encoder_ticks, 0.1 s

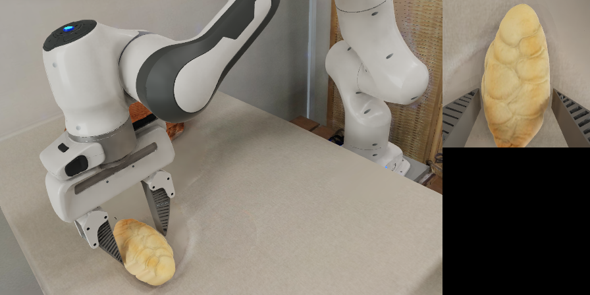R joints -4 18 4 -93 0 112 -49, 653 -10 40, -1 0 -100, 100 8 -1, 85. Camera 800 498 553, -47 -69 -56, -78 62 -11
1998,2251,2090,990,2048,3323,1486,85

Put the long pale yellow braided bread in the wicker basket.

1999,2255,2090,977,2047,3340,1486,85
